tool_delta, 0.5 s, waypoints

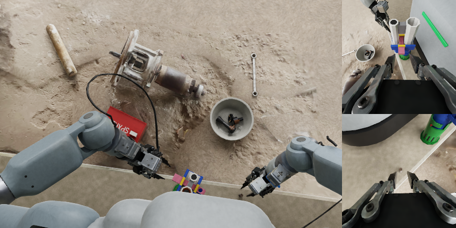R 260 1395 23, -43 84 -34, -63 -1 77, 31. L -17 1223 79, 61 73 -31, -45 0 -89, 39. Camera 1551, 0 98 21, 100 0 0

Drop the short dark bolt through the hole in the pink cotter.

R498496532501500501495 L500500500500500500501
